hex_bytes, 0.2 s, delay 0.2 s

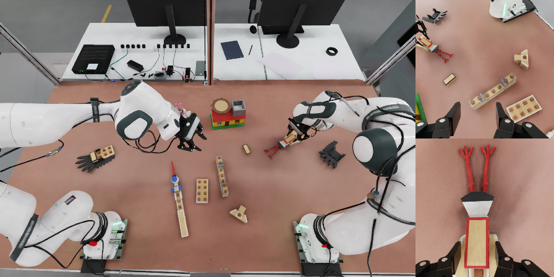R 510 993 496, -15 98 -14, -50 5 87, 50. L -33 686 315, 57 81 -15, -41 13 -90, 51. Camera 1046, -1 90 44, 100 1 0

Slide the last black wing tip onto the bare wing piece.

7EE80175980B8028056AB8058038017FE8087F76CC
